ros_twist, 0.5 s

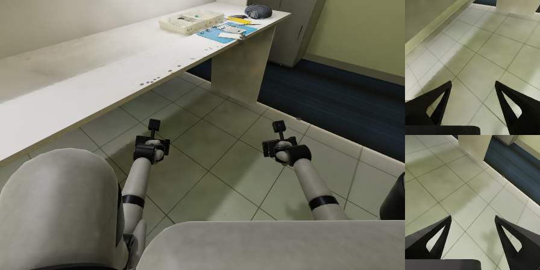R 592 -265 -298, 75 -9 -66, 4 -98 18, 89. L 598 275 -290, 75 13 -64, -1 -98 -20, 89. Base. Camera 63 62 317, 69 0 -72, 0 -100 0

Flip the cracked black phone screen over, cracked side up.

right_twist: {linear: {x: 0.000, y: 0.000, z: 0.000}, angular: {x: 0.00, y: 0.00, z: 0.00}}
right_gripper: {position: 0.089}
left_twist: {linear: {x: 0.000, y: 0.000, z: 0.000}, angular: {x: 0.00, y: 0.00, z: 0.00}}
left_gripper: {position: 0.089}
cmd_vel: {linear: {x: 0.029, y: -0.037}, angular: {z: 0.073}}
